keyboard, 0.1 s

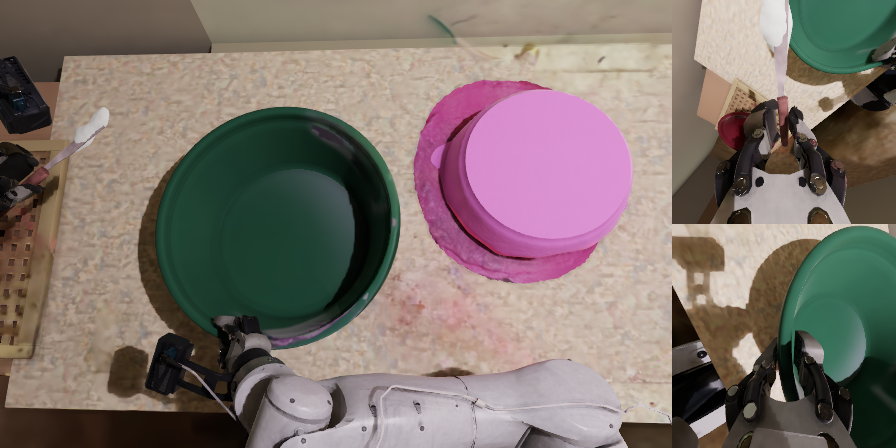R -206 744 35, -51 72 47, 33 -34 88, 18. L -389 516 188, 11 97 21, 59 11 -80, 13. Camera 854, -6 97 25, 100 6 0

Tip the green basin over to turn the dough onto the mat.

R> r1 z40 L> x13
